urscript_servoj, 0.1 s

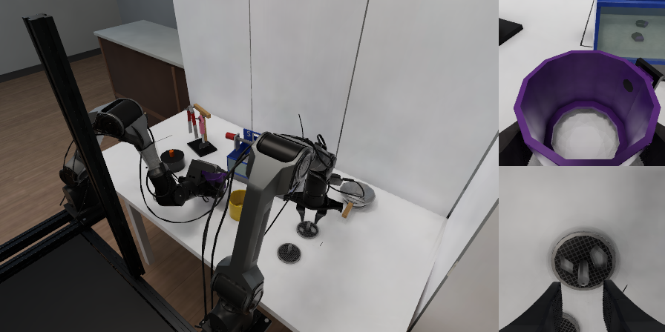R joints 3 110 -66 2 48 -21, 353 -286 61, 3 2 -100, 38 -92 -1, 33. L joints -67 126 -49 -88 -62 20, 303 67 40, 87 16 -47, 19 -98 1, 78. Camera -252 -534 764, 61 48 -63, 62 -78 0
servoj([0.0580, 1.9166, -1.1594, 0.0268, 0.8400, -0.3675]) # right
rq_move(170) # right
servoj([-1.1750, 2.1971, -0.8621, -1.5417, -1.0840, 0.3429]) # left
rq_move(56) # left

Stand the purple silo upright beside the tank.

servoj([0.0586, 1.7283, -0.9988, 0.0368, 0.8019, -0.2857]) # right
rq_move(167) # right
servoj([-1.1720, 2.2503, -0.8625, -1.5022, -1.0937, 0.2875]) # left
rq_move(162) # left
